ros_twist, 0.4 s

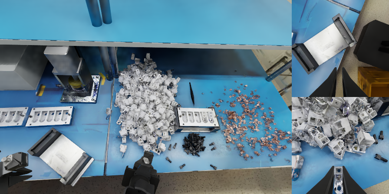R 476 -107 30, 69 -22 -69, -32 -95 -1, 14. L 452 205 133, 11 -32 -94, -94 -34 0, 9. Camera 432 -68 553, 50 -10 -86, -7 -99 8

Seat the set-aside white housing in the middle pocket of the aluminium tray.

right_twist: {linear: {x: -0.011, y: -0.018, z: 0.062}, angular: {x: 0.01, y: 0.03, z: 0.03}}
right_gripper: {position: 0.000}
left_twist: {linear: {x: 0.000, y: 0.000, z: 0.000}, angular: {x: 0.00, y: 0.00, z: 0.00}}
left_gripper: {position: 0.009}
